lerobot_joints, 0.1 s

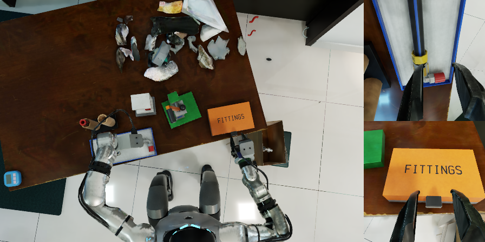R joints 7 -60 8 -23 59 15 -15, 303 -211 95, 89 13 -44, 14 -99 0, 35. L joints -81 68 -90 20 -20 23 -75, 277 253 87, -15 2 -99, -98 -14 15, 30. Camera 261 5 1189, 10 -1 -99, -5 -100 0
{"right_j1.pos": 6.7, "right_j2.pos": -60.4, "right_j3.pos": 8.2, "right_j4.pos": -23.3, "right_j5.pos": 59.4, "right_j6.pos": 15.3, "right_j7.pos": -15.5, "right_grip.pos": 46, "left_j1.pos": -81.4, "left_j2.pos": 67.6, "left_j3.pos": -90.3, "left_j4.pos": 19.7, "left_j5.pos": -19.7, "left_j6.pos": 22.8, "left_j7.pos": -74.5, "left_grip.pos": 39}

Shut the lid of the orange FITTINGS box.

{"right_j1.pos": 7.1, "right_j2.pos": -60.6, "right_j3.pos": 7.8, "right_j4.pos": -23.3, "right_j5.pos": 59.9, "right_j6.pos": 15.5, "right_j7.pos": -15.5, "right_grip.pos": 45, "left_j1.pos": -81.4, "left_j2.pos": 67.6, "left_j3.pos": -90.3, "left_j4.pos": 19.7, "left_j5.pos": -19.7, "left_j6.pos": 22.8, "left_j7.pos": -74.5, "left_grip.pos": 40}
